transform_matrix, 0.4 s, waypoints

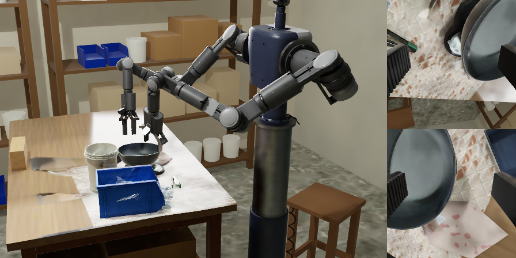R 581 -315 143, 9 34 -94, 32 -90 -29, 74. L 531 -69 173, -7 -40 -91, 46 -82 33, 75. Camera 973 1687 908, -31 -89 -34, -94 33 0
right matrix: 0.943 0.323 0.085 0.581 0.278 -0.900 0.337 -0.315 0.185 -0.294 -0.938 0.143; gripper: 0.074
left matrix: 0.884 0.462 -0.072 0.531 0.398 -0.824 -0.402 -0.069 -0.245 0.327 -0.913 0.173; gripper: 0.075

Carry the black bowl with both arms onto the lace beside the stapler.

left matrix: 0.826 0.550 -0.123 0.510 0.455 -0.780 -0.429 -0.103 -0.332 0.298 -0.895 0.157
